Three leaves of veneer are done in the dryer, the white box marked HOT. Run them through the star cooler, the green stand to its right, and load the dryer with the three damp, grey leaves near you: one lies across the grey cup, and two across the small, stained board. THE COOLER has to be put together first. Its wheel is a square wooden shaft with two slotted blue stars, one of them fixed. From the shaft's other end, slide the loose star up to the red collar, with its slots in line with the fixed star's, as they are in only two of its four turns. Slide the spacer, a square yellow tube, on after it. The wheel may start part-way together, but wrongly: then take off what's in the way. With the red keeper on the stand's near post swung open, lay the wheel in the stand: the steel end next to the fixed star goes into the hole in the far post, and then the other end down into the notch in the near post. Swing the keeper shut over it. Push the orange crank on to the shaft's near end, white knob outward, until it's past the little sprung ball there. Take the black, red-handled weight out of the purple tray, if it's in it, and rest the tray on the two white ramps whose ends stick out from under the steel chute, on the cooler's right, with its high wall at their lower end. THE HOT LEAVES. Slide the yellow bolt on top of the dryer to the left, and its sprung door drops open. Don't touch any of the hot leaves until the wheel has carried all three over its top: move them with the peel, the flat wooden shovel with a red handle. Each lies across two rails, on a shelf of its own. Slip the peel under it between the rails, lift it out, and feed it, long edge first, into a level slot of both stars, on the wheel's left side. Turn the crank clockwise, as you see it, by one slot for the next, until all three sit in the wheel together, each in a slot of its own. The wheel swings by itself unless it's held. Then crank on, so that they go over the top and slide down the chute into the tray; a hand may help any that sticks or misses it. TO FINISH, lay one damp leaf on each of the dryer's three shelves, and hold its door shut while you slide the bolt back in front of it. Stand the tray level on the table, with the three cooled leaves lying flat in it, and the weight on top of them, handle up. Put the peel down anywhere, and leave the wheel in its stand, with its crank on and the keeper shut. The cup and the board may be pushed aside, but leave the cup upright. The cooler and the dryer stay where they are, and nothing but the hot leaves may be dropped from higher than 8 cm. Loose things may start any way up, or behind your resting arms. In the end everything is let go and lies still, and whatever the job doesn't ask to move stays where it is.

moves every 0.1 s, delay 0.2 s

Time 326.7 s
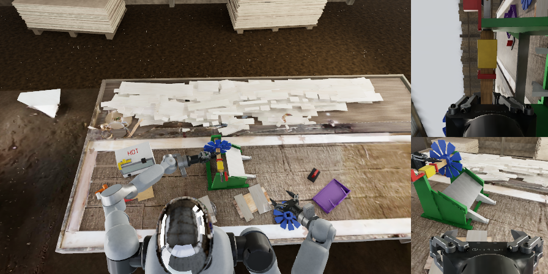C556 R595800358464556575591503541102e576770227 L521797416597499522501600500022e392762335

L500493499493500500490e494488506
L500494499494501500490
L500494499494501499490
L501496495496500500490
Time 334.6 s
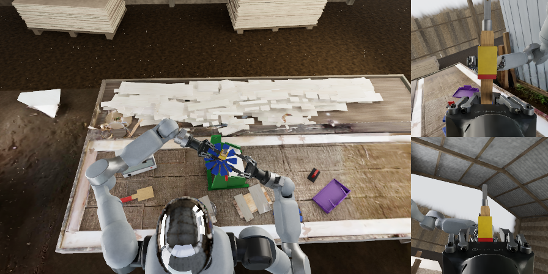C556 R526735376413459529541475588058e592779267 L520747383589529465458526413022e387728350

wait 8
R490499505500501500500
R481497511501502501500
R476493509
R478491506
R483491503
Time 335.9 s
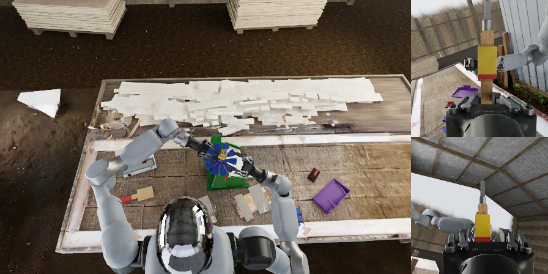C556 R522734380414459531543475587058e591780269 L519747383589529465458525413022e387728350

R486493502
R492496501500500500460
R496498500500499500460
R499499499500500500460
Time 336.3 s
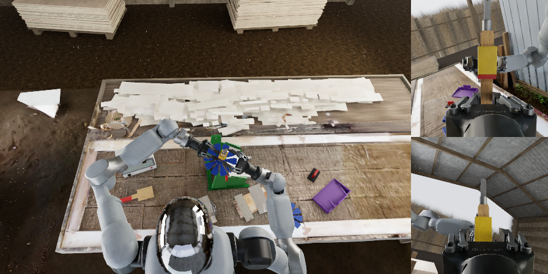C556 R516731382414458531543475587053e589782272 L519747383589529465458525413022e387728350

R500500500500500500469
R500500499500500500469
R500500500500500500469
R500496498
